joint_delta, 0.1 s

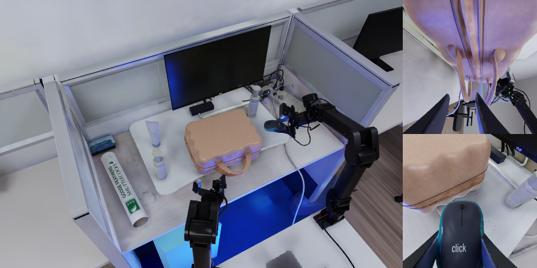R joints -14 95 74 -38 -46 -57, 411 -278 122, 50 61 -62, 80 -59 7, 51. L joints -32 95 16 73 13 -86, 303 60 57, 68 -72 -14, 10 -10 99, 36. Camera -192 401 1092, 57 -28 -77, -44 -90 0

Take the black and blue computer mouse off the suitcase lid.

R498506421634542569459 L500500500500500500499
